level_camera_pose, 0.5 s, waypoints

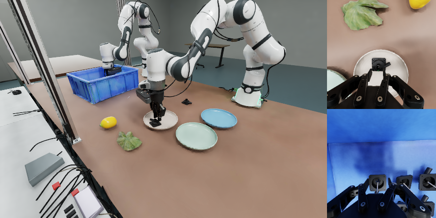R -459 447 1217, 0 100 1, -61 1 -79, 67. L -35 435 670, 1 100 0, -54 0 84, 40. Camera 479, 0 49 87, 100 0 0
R385612554500600501439501421067 L491609418501600500446500584040

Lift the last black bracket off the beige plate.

R385595555501600501438501421066 L488611416500600500446500584040
